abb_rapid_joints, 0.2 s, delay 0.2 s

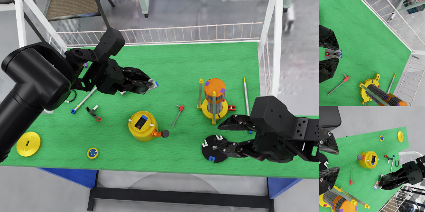R joints -51 -92 76 -123 -54 10 37, 377 -204 194, 22 73 -64, 96 -28 1, 27. L joints -44 21 -46 -90 22 66 -34, 554 0 102, 27 -57 -78, -85 -52 9, 16. Camera 160 -200 874, 38 19 -91, 10 -98 -16
T_ROB_R: MoveAbsJ [-51.4,-91.6,75.9,-122.6,-53.6,10.3,36.6], vmax, fine, tool0;
T_ROB_R: g_MoveTo 27.1;
T_ROB_L: MoveAbsJ [-43.6,21.5,-46.5,-90.0,22.3,66.2,-34.3], vmax, fine, tool0;
T_ROB_L: g_MoveTo 15.8;

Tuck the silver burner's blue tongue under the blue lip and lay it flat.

T_ROB_R: g_MoveTo 27.6;
T_ROB_L: MoveAbsJ [-63.2,23.9,-51.5,-88.9,66.0,89.6,-2.0], vmax, fine, tool0;
T_ROB_L: g_MoveTo 0.0;
